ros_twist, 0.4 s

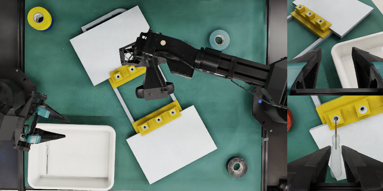R 132 -2 162, 0 1 -100, -14 99 1, 10. L -75 230 196, -28 -88 -37, -95 31 -1, 40. Camera 33 20 884, -2 -2 -100, 2 -100 2

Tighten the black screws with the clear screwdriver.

right_twist: {linear: {x: 0.001, y: -0.001, z: -0.003}, angular: {x: 0.01, y: -0.01, z: -2.09}}
right_gripper: {position: 0.000}
left_twist: {linear: {x: 0.000, y: 0.000, z: 0.000}, angular: {x: 0.00, y: 0.00, z: 0.00}}
left_gripper: {position: 0.040}
